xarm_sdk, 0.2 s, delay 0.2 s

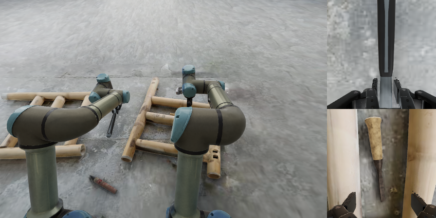R 697 -249 112, -3 -14 -99, 98 -20 0, 88. L 714 306 50, 0 0 -100, 1 100 0, 29. Camera -55 -69 935, 67 1 -75, 0 -100 -1
right.set_servo_cartesian([696.8, -248.8, 112.0, 179.9, 8.1, 78.4])
right.set_gripper_position(850)
left.set_servo_cartesian([714.2, 306.3, 49.7, 179.7, -0.2, 179.4])
left.set_gripper_position(285)

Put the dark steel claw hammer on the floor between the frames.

right.set_servo_cartesian([696.9, -249.0, 112.0, 179.8, 8.1, 78.4])
left.set_servo_cartesian([677.2, 295.6, 52.2, 179.7, 0.0, 179.4])
left.set_gripper_position(2)
